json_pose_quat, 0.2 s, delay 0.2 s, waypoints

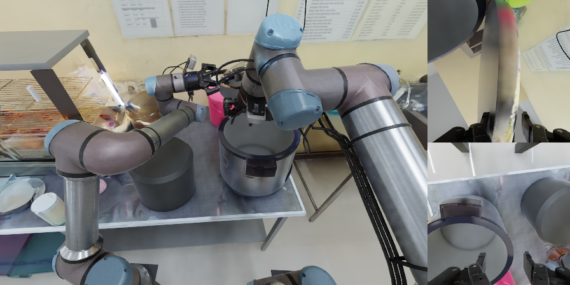R 389 -78 525, 35 10 -93, 1 99 11, 54. L 655 -28 538, 21 -98 5, 85 21 48, 46. Camera -85 -9 916, 69 3 -72, 4 -100 0
{"right": {"position": [0.389, -0.078, 0.525], "rotation": [0.177, 0.016, 0.983, 0.055], "gripper": 0.054}, "left": {"position": [0.655, -0.028, 0.538], "rotation": [0.658, 0.555, 0.412, -0.300], "gripper": 0.046}}

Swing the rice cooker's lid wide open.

{"right": {"position": [0.372, -0.055, 0.502], "rotation": [0.178, 0.015, 0.983, 0.053], "gripper": 0.055}, "left": {"position": [0.678, -0.027, 0.548], "rotation": [0.654, 0.523, 0.445, -0.318]}}
